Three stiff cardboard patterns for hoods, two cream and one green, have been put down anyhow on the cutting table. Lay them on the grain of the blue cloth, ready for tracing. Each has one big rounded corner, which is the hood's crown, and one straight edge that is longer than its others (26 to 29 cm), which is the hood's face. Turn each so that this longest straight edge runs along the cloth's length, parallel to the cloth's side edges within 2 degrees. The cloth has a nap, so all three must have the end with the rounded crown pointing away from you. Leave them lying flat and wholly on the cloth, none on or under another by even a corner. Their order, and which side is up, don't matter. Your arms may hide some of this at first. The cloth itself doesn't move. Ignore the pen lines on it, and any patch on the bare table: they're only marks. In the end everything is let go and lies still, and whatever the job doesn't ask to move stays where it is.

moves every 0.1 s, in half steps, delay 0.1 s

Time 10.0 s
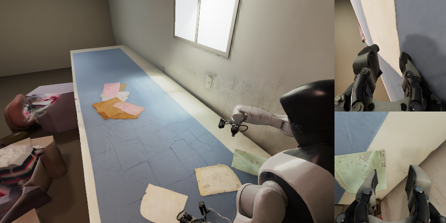C533 R629728513511597523541474587051e687659454 L514762371431545557535589472032e537679282

L477500504500498500500
L481500504
L488500503
L488502503
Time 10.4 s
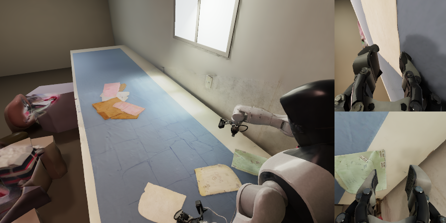C533 R629728513511597523541474587051e687659454 L510762372431546556536589472032e535679283

L486502504498498501500
L483504503
L485504502
L491504501
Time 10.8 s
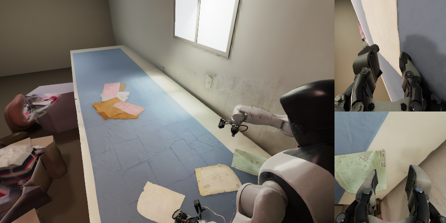C533 R629728513511597523541474587051e687659454 L508762373430545556535589472032e535679284

L496504498
L499504498
L499504498
L498504497
L498504497
L499504498
L501504497
L501504497
L501504497
L501504497
L501502497
L501502497
L491502501
L481500504
L474500506500502500500
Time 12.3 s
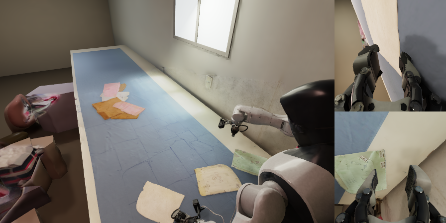C533 R629728513511597523541474587051e687659454 L506762374430546555536589472032e534678284

L472500507
L472500507
L475500508500502500500
L475500508
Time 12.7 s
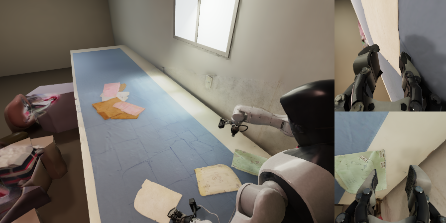C533 R629728513511597523541474587051e687659454 L501762375431545556536589472032e532678285

L473500509498502501500
L474500511
L474500511500504500500
L476500510
